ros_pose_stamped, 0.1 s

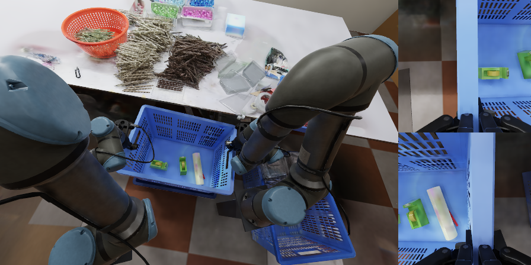R 313 -311 -118, 3 14 -99, -35 -93 -14, 5. L 397 253 -76, 12 -5 -99, -35 -94 0, 6. Camera 50 13 739, 42 -16 -89, -19 -98 9
right_pose: {position: {x: 0.3130, y: -0.3109, z: -0.1176}, orientation: {x: -0.982, y: 0.177, z: -0.005, w: 0.070}}
right_gripper: {position: 0.0055}
left_pose: {position: {x: 0.3974, y: 0.2530, z: -0.0764}, orientation: {x: 0.982, y: -0.177, z: 0.062, w: 0.013}}
left_gripper: {position: 0.0055}

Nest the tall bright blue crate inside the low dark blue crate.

right_pose: {position: {x: 0.3133, y: -0.3078, z: -0.1277}, orientation: {x: -0.982, y: 0.177, z: -0.001, w: 0.062}}
right_gripper: {position: 0.0003}
left_pose: {position: {x: 0.3981, y: 0.2571, z: -0.0936}, orientation: {x: 0.983, y: -0.173, z: 0.058, w: 0.018}}
left_gripper: {position: 0.0003}
